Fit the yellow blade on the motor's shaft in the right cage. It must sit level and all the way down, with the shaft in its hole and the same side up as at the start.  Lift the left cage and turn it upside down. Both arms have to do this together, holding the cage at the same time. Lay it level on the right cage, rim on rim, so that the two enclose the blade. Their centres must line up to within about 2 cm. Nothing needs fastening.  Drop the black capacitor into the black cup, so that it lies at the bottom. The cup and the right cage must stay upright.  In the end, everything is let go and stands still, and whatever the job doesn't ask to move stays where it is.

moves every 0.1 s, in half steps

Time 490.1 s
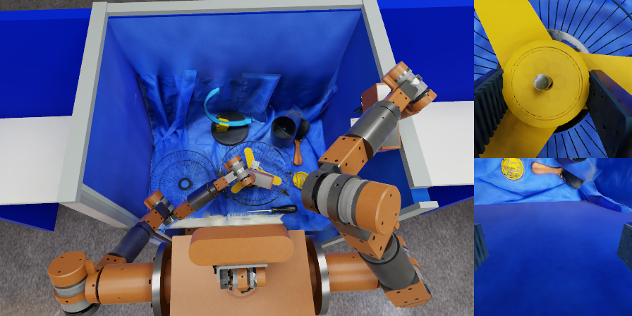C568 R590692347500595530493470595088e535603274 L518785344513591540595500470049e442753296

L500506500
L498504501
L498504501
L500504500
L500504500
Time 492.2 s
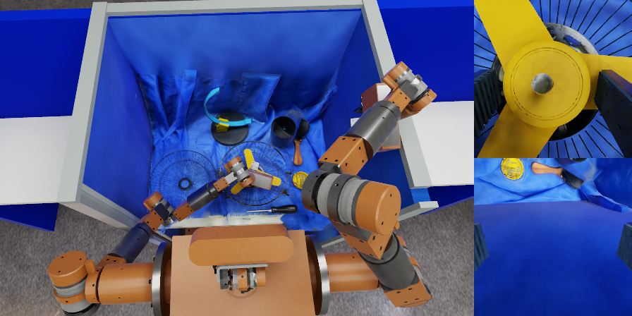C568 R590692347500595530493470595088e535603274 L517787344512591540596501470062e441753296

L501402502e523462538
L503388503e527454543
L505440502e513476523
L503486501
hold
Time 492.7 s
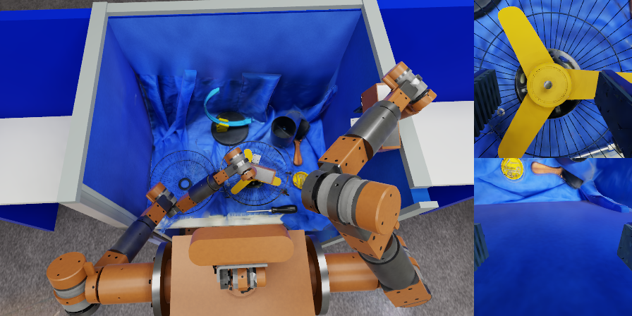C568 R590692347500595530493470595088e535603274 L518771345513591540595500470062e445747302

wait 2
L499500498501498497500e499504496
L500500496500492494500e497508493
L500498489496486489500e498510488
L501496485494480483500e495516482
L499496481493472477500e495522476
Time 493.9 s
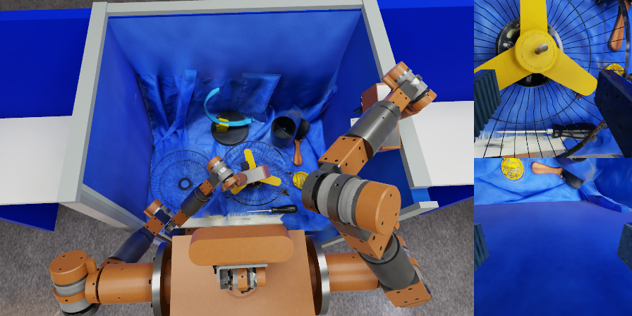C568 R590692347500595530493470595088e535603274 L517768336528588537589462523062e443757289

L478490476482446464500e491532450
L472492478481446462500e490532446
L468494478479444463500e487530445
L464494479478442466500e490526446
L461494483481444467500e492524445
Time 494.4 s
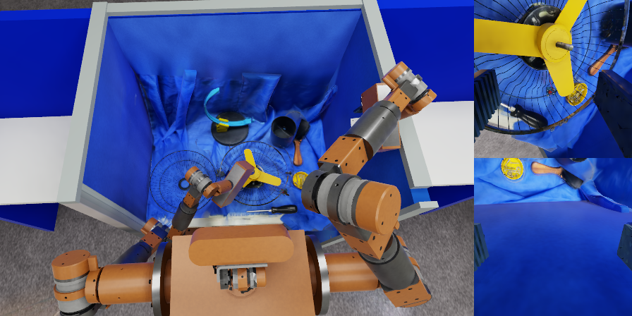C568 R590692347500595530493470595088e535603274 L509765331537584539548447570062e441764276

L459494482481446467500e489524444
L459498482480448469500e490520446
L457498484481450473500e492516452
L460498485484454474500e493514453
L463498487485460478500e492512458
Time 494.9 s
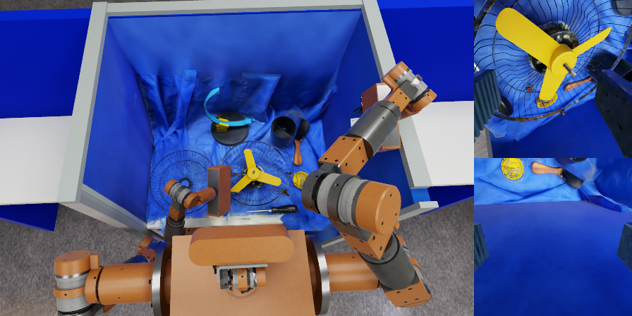C568 R590692347500595530493470595088e535603274 L498764327540581542497455589062e438768263

L465500488486466482500e495508464
L472500489491472487500e495508470
L479500491494480490500e496506478
L488500496497488493500e497504486
L495500498e499502496
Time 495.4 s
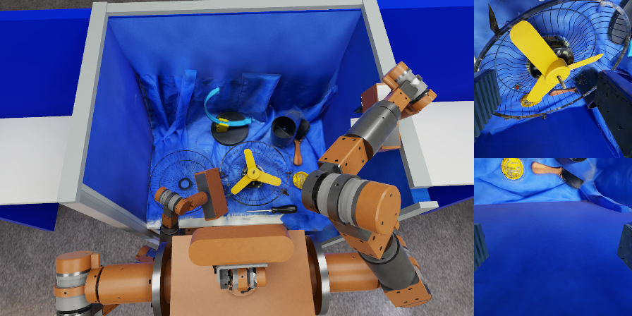C568 R590692347500595530493470595088e535603274 L493764325540580545476462589062e437770257

hold
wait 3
L498500501e501500502
L496504501497494497500e499500496
L494506500493486494500e498502488
L489510498492482490500e496504478
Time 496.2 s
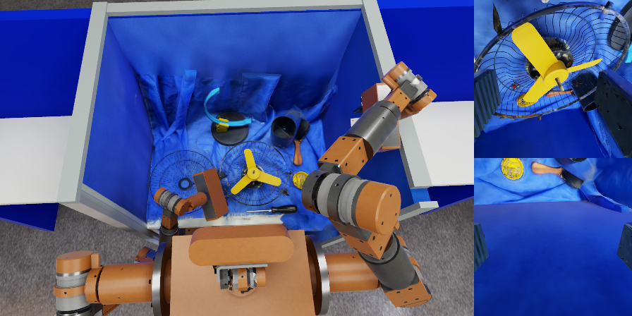C568 R590692347500595530493470595088e535603274 L492765325540580545468466589062e437770255

L484514498490476485500e492506469
L480518497487470483500e489506461
L476520494486466482500e491506459
L472522494483460479500e488506451
L467526493482456477500e488504447
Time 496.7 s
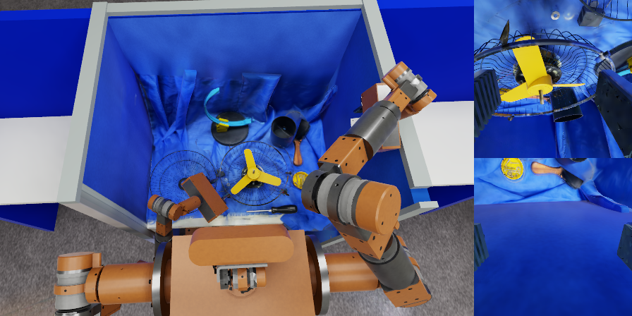C568 R590692347500595530493470595088e535603274 L486769325539579547437486576062e434772245

L465528492482454475500e486504441
L459530488479452474500e484502437
L454530486479450474500e486500435
L451532485482446475500e484496431
L448532481482444475500e483494427
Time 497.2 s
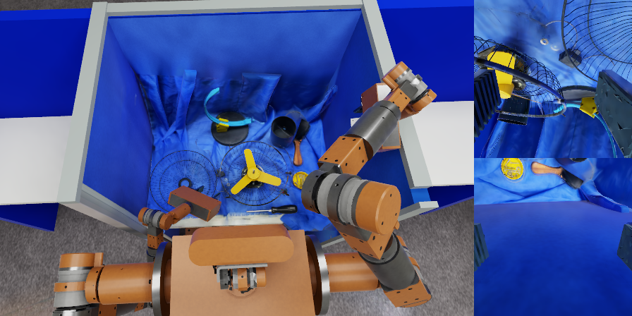C568 R590692347500595530493470595088e535603274 L475777322535578552409516537062e431771229

L445532478481446473500e483490429
L442532477481446473500e483488429
L439530474484444474500e483486429
L438528472484444476500e482482430
L437528471485446478500e483480434
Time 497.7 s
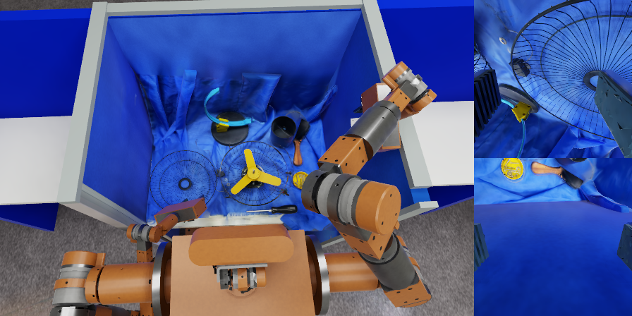C568 R590692347500595530493470595088e535603274 L460784317527579555409539488062e427768212

L439524470487448477500e483478434
L440520467490450478500e484476436
L443518468491454482500e485474439
L445516470493456481500e485474444
L448512471494458483500e484474448
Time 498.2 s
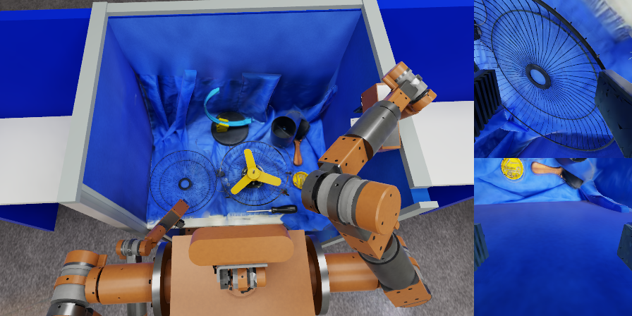C568 R590692347500595530493470595088e535603274 L443789309515580558437553443062e423761195

L450512470494464485500e486474454
L456508476498468488500e489476459
L461508476496470491500e491478465
L469504480496476491500e492482473
L475502484499482492500e493484477
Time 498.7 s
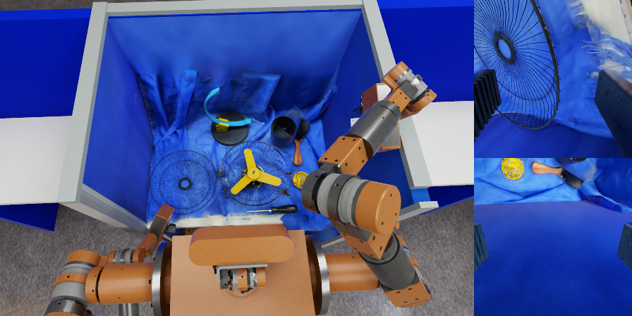C568 R590692347500595530493470595088e535603274 L433790304508580559460557428062e420756186

L483502489500486496500e495488482
L491502493499492498500e496494491
L497500497e499498498
hold
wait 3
R494508502499500503500e501500504
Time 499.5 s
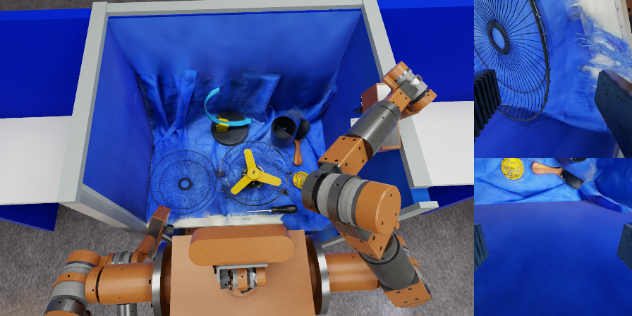C568 R590692347500595530494470595088e535603275 L431790302506580559465557426062e419755184

R474526506497500508500e501502515
R450554511493502516500e502506527
R425580512490504523500e506510543
R401602506484508532500e508516555
R381618497480510538500e509522567
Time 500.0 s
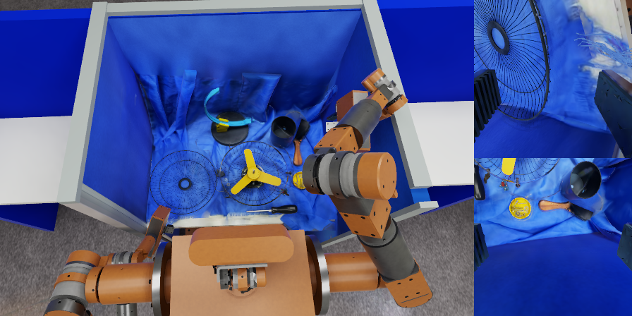C568 R571711350481596522503478597088e536606284 L431790302506580559465557426062e419755184

R363628484476514544500e512530577
R347630471471522548500e513538583
R340626457465528548500e515546589
R334620442459534550500e518556592
R333606434454540552500e520566595
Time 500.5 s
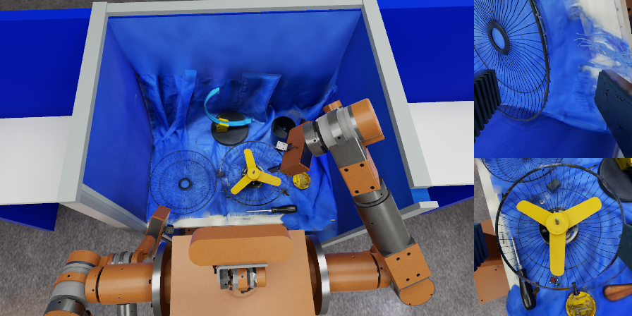C568 R528743340443582506531515594088e540617306 L431790302506580559465557426062e419755184

R337592428448546548500e521574593
R345578425444552545500e520582586
R358564426443556541500e521588582
R375552430438558534500e522594575
R391544439436558529500e523596566
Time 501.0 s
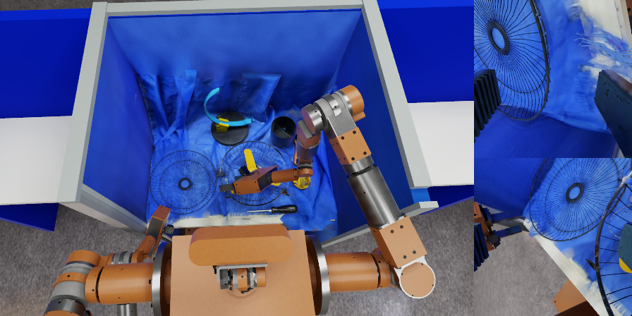C568 R490759323419558507554570547088e545639327 L431790302506580559465557426062e419755184

R406538446437558524500e525600559
R421536451437556520500e524600551
R438534455440552517500e522598541
R453532460444548511500e520592531
R464532467447542507500e520582524
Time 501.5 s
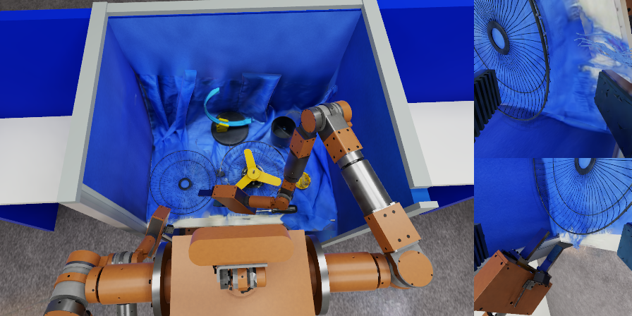C568 R473768313417553519548584477088e551663338 L431790302506580559465557426062e419755184

R473528470455536506500e517572517
R482524475465530503500e512558510
R488516479473520502500e509540507
R493508488484512502500e508522503
R499504496494504500500e503510501
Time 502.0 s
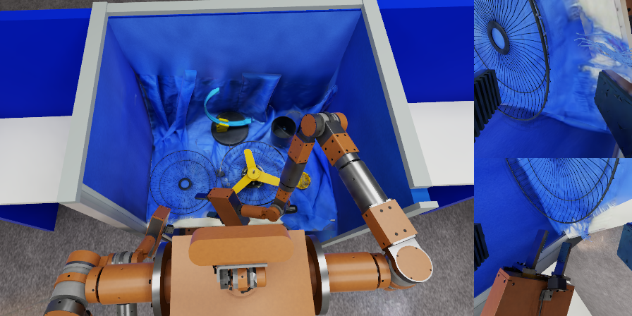C568 R469773308420556522539576448088e554675340 L431790302506580559465557426062e419755184

hold
hold
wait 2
R499524503493504494500e498512501
R499574503478514483500e500538500
R498602494467520476500e500558500
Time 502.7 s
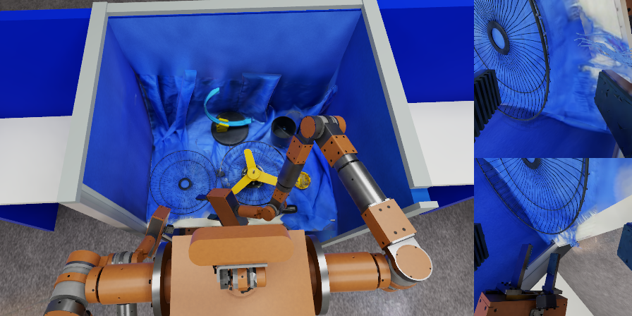C568 R469783308427565520541566437088e554678340 L431790302506580559465557426062e419755184

R498580488472516483500e499548498
R497534493487508494500e499522498
R497506499
hold
hold
hold
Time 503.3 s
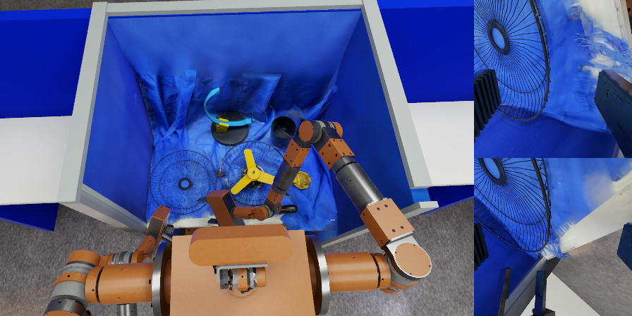C568 R469790307431571517541557429088e554684340 L431790302506580559465557426062e419755184

R493508503500500500460 L498506507500500500472
R488514507500498500460 L495510515500500500472
R486516508500498500460 L496512517500502500481
R487514509500500500469 L496510517500502500493
R488512507499500498481 L497510514
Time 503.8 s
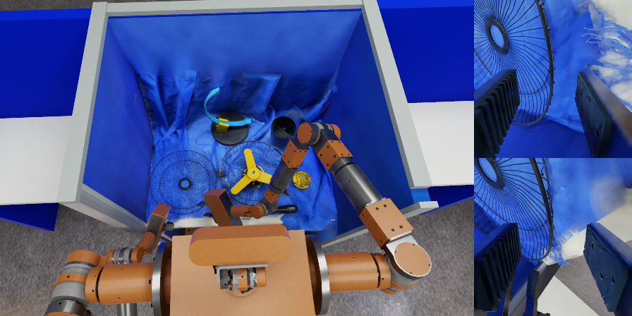C568 R466794309432571517542557429040e553686340 L431793306506580559465557426036e418757187

R490510506500500500492 L499508513
R491508504 L498508511
R494508502 L498504507
R494506502 L500506504
R493508503 L500508506
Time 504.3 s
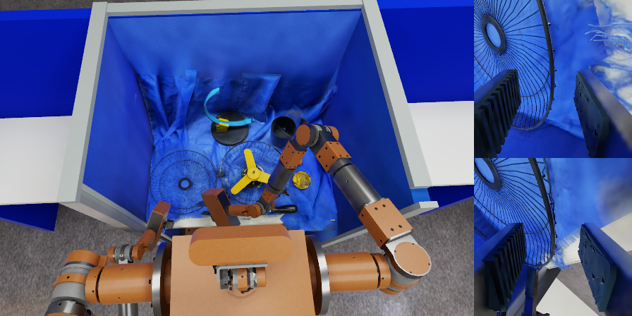C568 R464796310432571517541557429035e552688339 L430795308506581559465557426035e418758189

R493508503 L500508506
R494506500 L500508506
R494506500 L500508504e511500502
R494506502 L500506504e511500502
R496504501 L501506504
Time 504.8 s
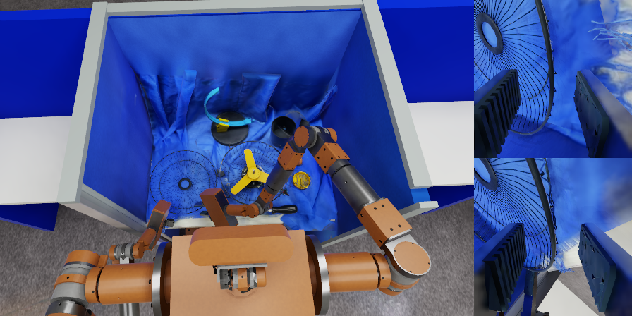C568 R463797311432571517541557429035e551689338 L430797309506581559464557426035e419759190

R496504500 L501504504
R496504501 L501504504
R496504501 L501504504
R496504501 L501504502
R498504501 L499504503
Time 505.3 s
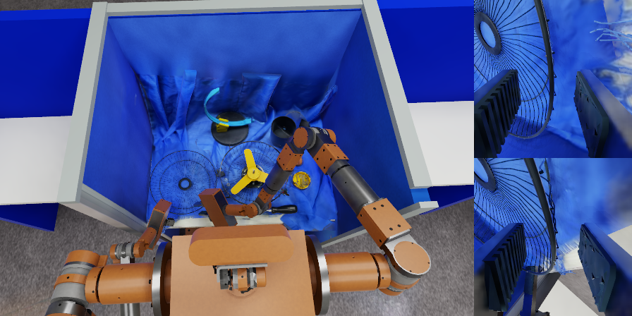C568 R462798311432571517541557429035e551690338 L430798310506581559465557426035e419759191

R498504501 L499504503
R496504500 L501504502
R496502500 L501504504
R496502501 L501504504
R496504501 L499504503
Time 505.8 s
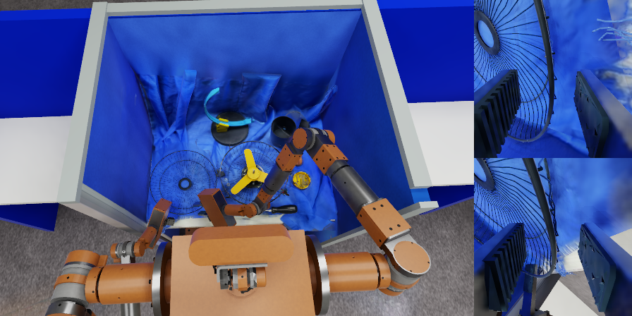C568 R461799311431571517541557429035e551691338 L430799311506581559465557426035e419760191

R498504501 L501504502
R498502501 L501504502
R498502501499500498465 L501502502500500500464
R500500500500500500465 L501500502500500500464
R499500498500500500475 L500500500500500500474
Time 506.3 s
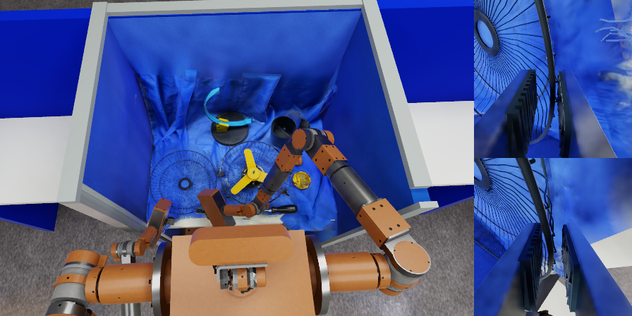C568 R460800310432571517542557429013e550691338 L430799311506580559465557426013e420760192

R500500500500500500487 L500500500500500500487
R498498501500500500495 L500500500500498500495
R500500500500500500495
R500500500500500500495
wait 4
R502496495504498505495 L502492493504498505496
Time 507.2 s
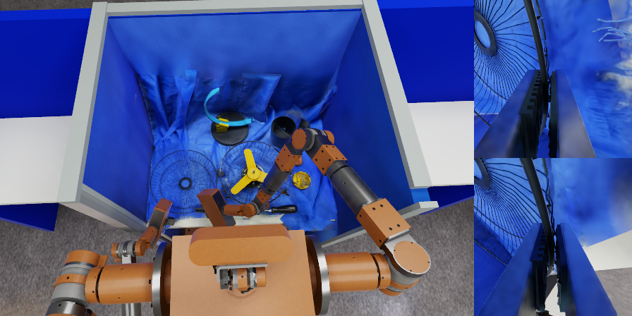C568 R460799311431570517541558430005e550692338 L430799311505580560464557426005e420759191

R503492490510496509495 L503482486510496509496
R503496490507498506495 L505486485507498506496
R503496490507498508495 L504486483507498506496
R502490489511496511495 L502480484511496511496
R502496489505496507495 L505488485505496507496
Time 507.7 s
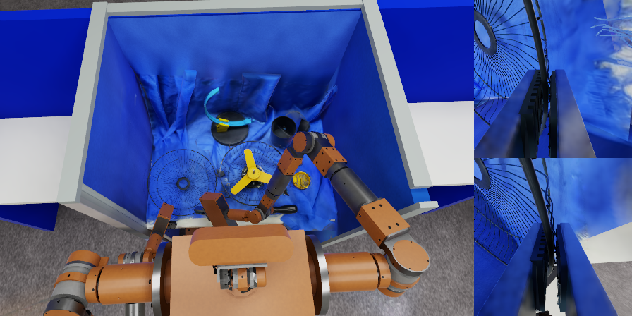C568 R461797309425563521538566436005e552696337 L431794308497575566462560430005e425752181

R503496490507496506495 L505488485505498507496
R501490491511496511495 L504480483511498511496
R501494491507498506495 L505488485507498506496
R502496493507498506495 L506488487505498507496
R501490491511496511495 L503482486509496512496
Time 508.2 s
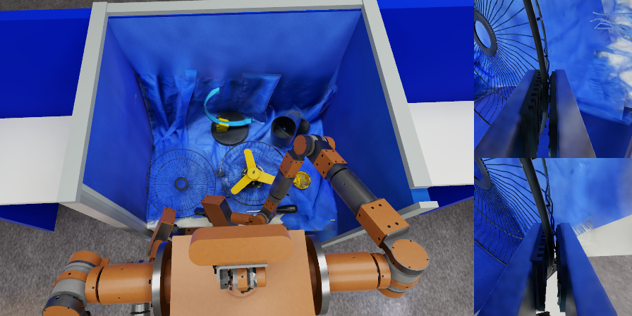C568 R461795307420555523534574442005e552700337 L431790305489569571459562433005e430744174

R503484497511496506495 L506478489513498506496
R503478503515498501495 L505476496515500501496
R503472507518498502495 L503474501516500502496e510466475
R502472506516498502495 L504476500516498502496e519466478
R501484504511500500495 L504486499509500501496
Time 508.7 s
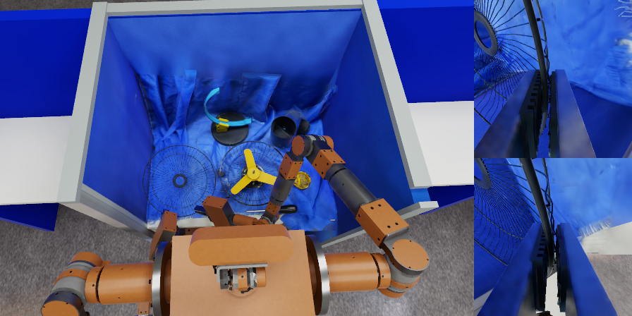C568 R461789308418550529533582453005e551699336 L432784304486559580458570442005e434734167

R501484504511500500495 L503486501509500501496
R503476507515498501495 L502478506516500502496
R504474509518498502495 L506476504516500502496
R504474509516500502495 L506476504516500502496
R502484506511500500495 L503486503509500501496
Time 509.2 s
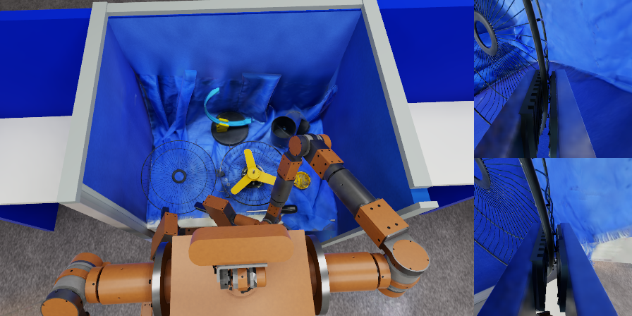C568 R462783310417544535532588464005e549697335 L433778306485547587457576452005e437729164

R500482506511498500495 L501486504509500501496
R502476510515498501495e505500502 L503478507514500503496
R504474509515500501495e505502502 L504478505516500502496
R504476511515500501495 L504478505514500503496
R504478509513500501495 L504480505511500502496
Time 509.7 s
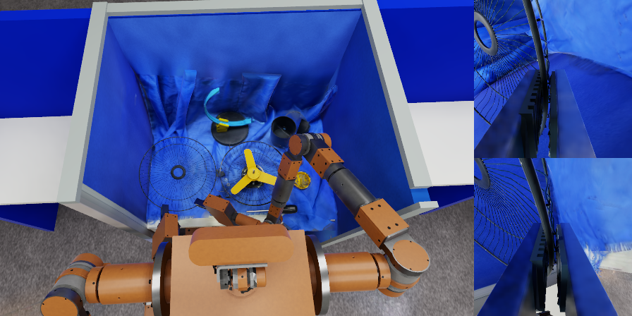C568 R463777313417539540531592476005e548696336 L434772308485535592456581462005e442725163

R504476509513500501495 L503480507513502501496
R502474510515500501495 L503478507513502501496
R502474510515500501495 L503476507513500501496
R502474510515500501495e505500502 L503476507514500503496
R504474511515500501495e508502505 L503478507513500501496
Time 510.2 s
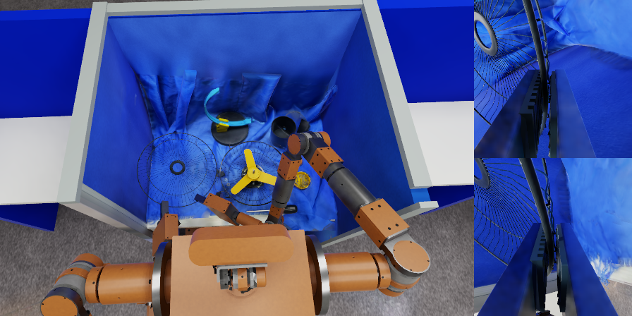C568 R464770315417532545530595488005e547694335 L435766310485523596456585473005e447723164

R503482507511500500495 L502486506509500501496
R503482507511500500495 L502484506509500501496
R502476510511500502495 L503478507511500502496
R502474510513500501495 L504478509513500501496
R504474509515500499495 L504476509513502501496
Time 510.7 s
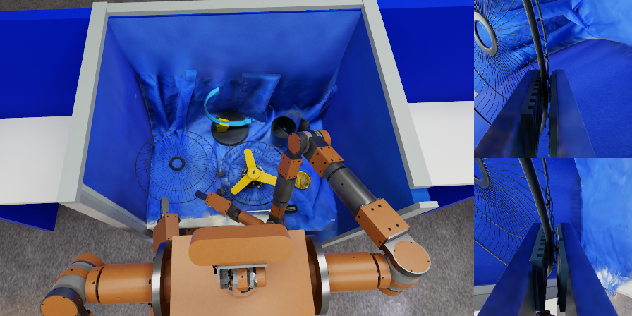C568 R465764318417526548529596498005e547692336 L436761312486512598455588483005e450723165

R504474509513500499495e508498503 L504476509511502502496e500508506
R501478508511500500495e510504505 L503480507510500503496
R504478509511502500495 L503480507511500502496
R504474509513502501495 L501478508511500502496
R502474510513500501495 L501476508511502502496
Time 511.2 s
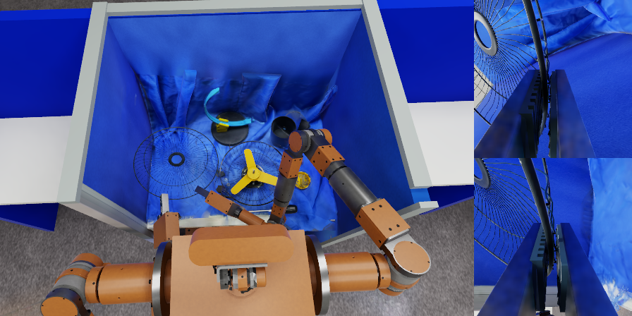C568 R465759320417521551529595508005e548691336 L436755314486502599454589491005e452724167

R502474510513500501495 L504476509513502501496
R504472509513502501495 L504476509513500501496
R503474507513502499495 L504476509511500502496
R501474508513500499495e508496505 L504476509511502502496e494516507
R501472508513500499495e511498506 L502476510511502502496
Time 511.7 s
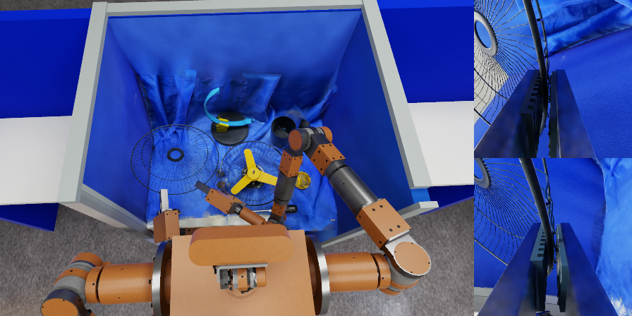C568 R466751323417513555528594520005e547688336 L437748317487490599454589503005e452728170

R504474509513502499495 L504476509511500502496
R504474509513502501495 L503474507511500502496
R504472509511500502495 L503476507511502502496
R503472507513500499495 L504476509513502501496
R502482506508500499495 L503482507509500501496
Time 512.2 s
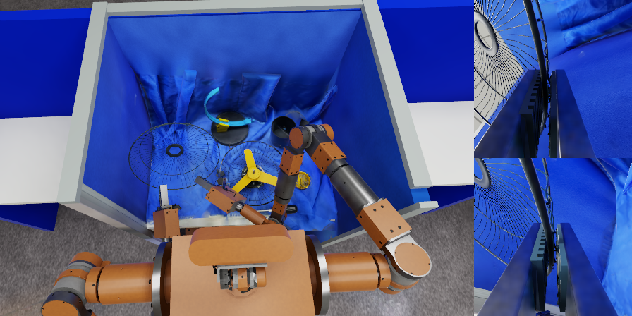C568 R467744325418507556528592529005e547686337 L438742319488480597454588513005e452731172

R501482504509500501495 L502482506507500502496
R503474507511502500495e508498503 L503478507510502503496
R503472507511502500495e508496505 L504474509511502502496
R504472509511502500495 L503474507511500502496
R503474507513502499495 L503474507511500502496
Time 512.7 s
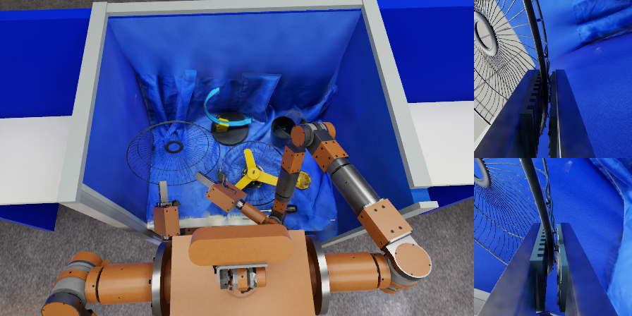C568 R468738327418502558528589537005e548684337 L438736320489471595454586521005e452734175

R503472507513502501495 L504474509511502502496e490520512
R501478504509500501495 L503480507510502503496e488518509
R501478504508500499495 L504480505509502501496
R502474506511502500495 L504476505511500500496
R502472506513502501495e508494503 L505474507511500502496
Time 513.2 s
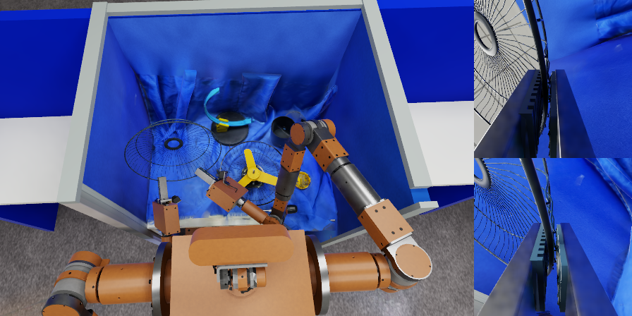C568 R469731328419495559528584546005e547680337 L439730322491461592453583531005e451739178

R504472505511500500495e510494505 L503474507511502502496
R505472507511502500495 L503472507511502502496
R503472507513502499495 L505472507511502502496
R502478506511502500495 L504478505509500501496
R503476503509502501495 L504478505509500501496
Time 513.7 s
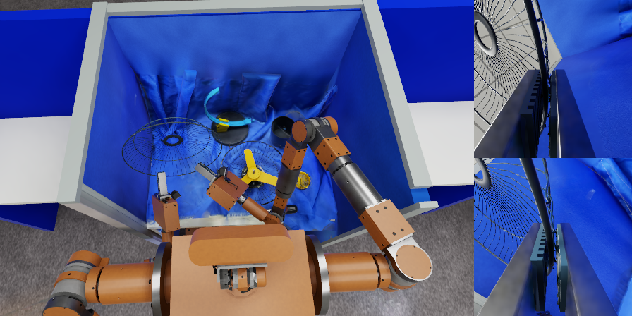C568 R469724330420488559528580553005e548677338 L440723324492452588453579539005e450743182

R503472503511500500495 L505474507511502502496e491520516
R504470505513500499495 L505472507511502502496e488522518
R504472505511502500495e508490503 L504474505511502502496
R503472503511502500495e508494503 L504474505511502502496
R504472505511502502495 L505474507511502500496
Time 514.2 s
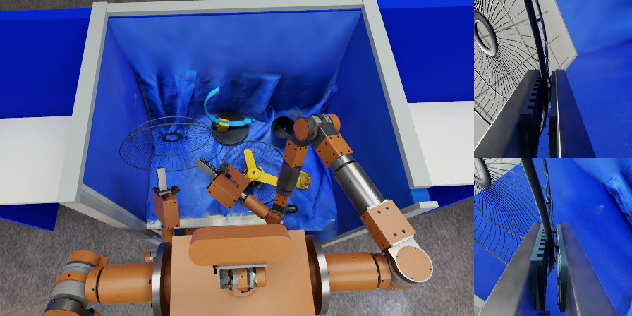C568 R470716331421482559528574561005e548673338 L441716326494443582454575548005e449748186

R504476505511502500495 L504476505511500500496
R503476501511502500495 L503476503511500500496
R503472501511502500495 L505474502511502502496
R504472500511500500495 L506472504511502502496
R505470502511500500495 L504472505511500502496
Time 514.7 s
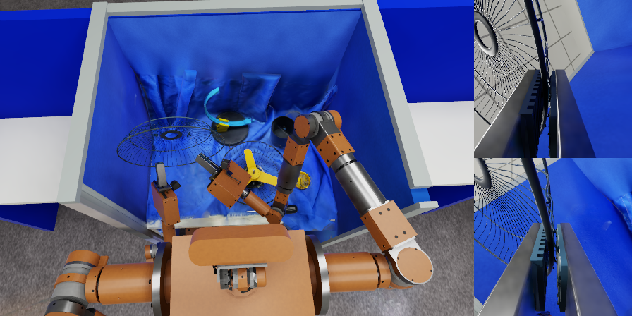C568 R472709332422476558529568568005e548669337 L442709327495435576454569556005e448751191

R503470503511502500495 L505472502511500502496
R505472502511502502495e505490502 L505472502511502500496
R504478500511502500495e508494503 L503478503509502501496
R504476500511502500495 L503478503509500501496
R504472500511500500495 L505474502511500502496
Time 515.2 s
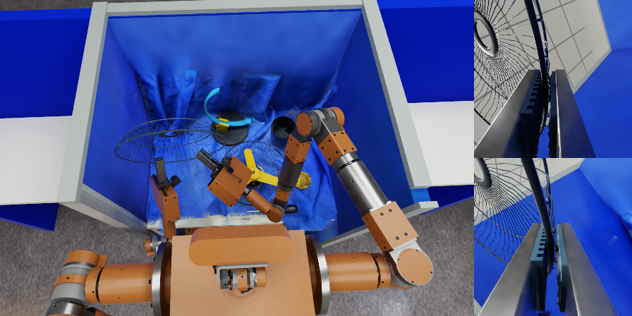C568 R473702332423470556529561574005e548666337 L443703327496428570455563563005e448755197

R504472500513500499495 L507472502513502501496
R504472500513502501495 L507472502513502501496
R506472498511502502495 L504472500511502502496
R506472498511502500495 L504472500511500502496
R503480501508502499495 L504480500509500501496
